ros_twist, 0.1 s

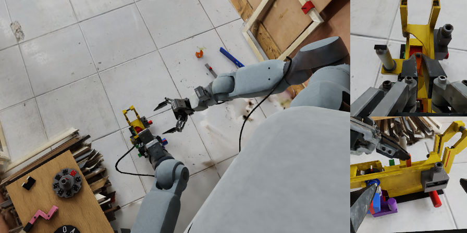R 379 -184 115, 49 75 -45, 84 -54 1, 101. L 404 -112 104, 70 -25 -67, -33 -94 0, 8. Camera 124 44 1181, 19 -26 -95, -80 -60 0

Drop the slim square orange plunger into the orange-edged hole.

right_twist: {linear: {x: 0.000, y: 0.000, z: 0.000}, angular: {x: 0.00, y: 0.00, z: 0.00}}
right_gripper: {position: 0.101}
left_twist: {linear: {x: -0.003, y: -0.004, z: -0.024}, angular: {x: 0.06, y: -0.02, z: -0.05}}
left_gripper: {position: 0.000}
